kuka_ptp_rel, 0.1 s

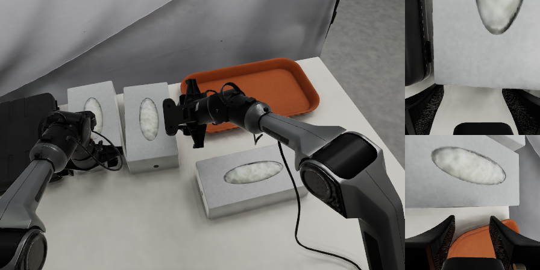R joints 27 132 -99 12 24 -79, 550 -82 84, 58 31 -76, 81 -12 57, 46. L joints -20 135 -111 9 62 -21, 495 165 41, 24 10 -97, -1 -99 -10, 82. Camera 29 18 733, 56 -17 -81, -28 -96 0

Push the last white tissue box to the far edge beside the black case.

R: PTP_REL {A1 -0.22, A2 0.35, A3 -0.68, A4 0.41, A5 0.04, A6 -0.67}
R: GRIP(45.8)
L: PTP_REL {A1 -0.28, A2 -2.38, A3 3.85, A4 -0.02, A5 -1.97, A6 -0.62}
L: GRIP(82.9)
